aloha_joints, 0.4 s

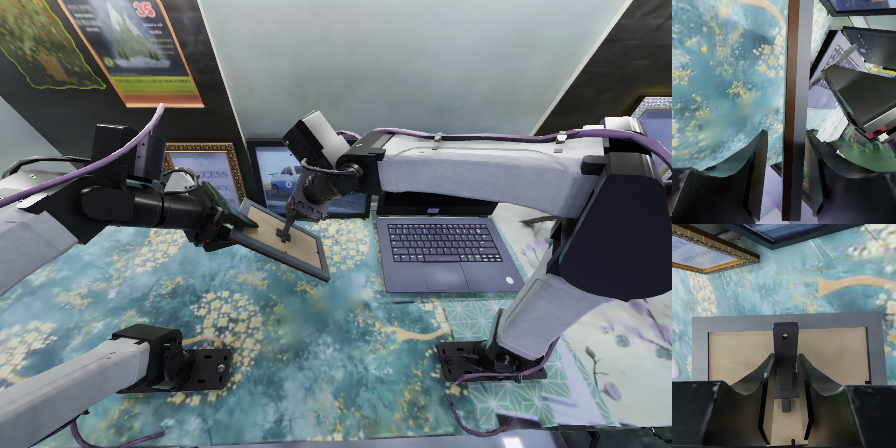R joints 55 103 84 -30 9 68, 275 86 166, 50 43 -75, -13 -82 -56, 19. L joints -9 54 48 -46 26 -55, 209 173 189, 46 -52 -71, 41 -59 70, 33. Camera -72 11 555, 63 -3 -78, -3 -100 1
[-0.165, 0.941, 0.829, -0.808, 0.456, -0.964, 0.38, 0.954, 1.802, 1.469, -0.527, 0.161, 1.189, 0.22]

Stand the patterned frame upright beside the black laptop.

[-0.162, 0.954, 0.834, -0.800, 0.454, -0.960, 0.00, 0.952, 1.773, 1.477, -0.519, 0.156, 1.199, 0.00]
